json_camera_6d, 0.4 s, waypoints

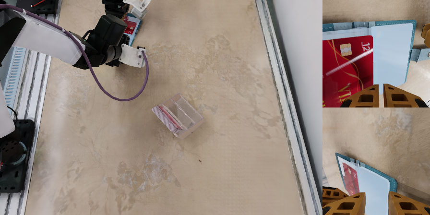R -120 -197 903, 24 -31 92, -25 90 37, 21. L -149 -273 931, -15 77 62, -24 58 -78, 0. Camera 753, 1 -44 -90
{"right": {"position": [-0.120, -0.197, 0.903], "rotation": [0.940, 0.314, -0.135, -0.246, 0.896, 0.369], "gripper": 0.021}, "left": {"position": [-0.149, -0.273, 0.931], "rotation": [0.960, 0.264, -0.092, -0.235, 0.584, -0.777], "gripper": 0.000}}

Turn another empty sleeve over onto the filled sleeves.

{"right": {"position": [-0.122, -0.196, 0.900], "rotation": [0.944, 0.306, -0.127, -0.239, 0.894, 0.378], "gripper": 0.020}, "left": {"position": [-0.145, -0.271, 0.936], "rotation": [0.963, 0.247, -0.112, -0.244, 0.608, -0.756], "gripper": 0.000}}
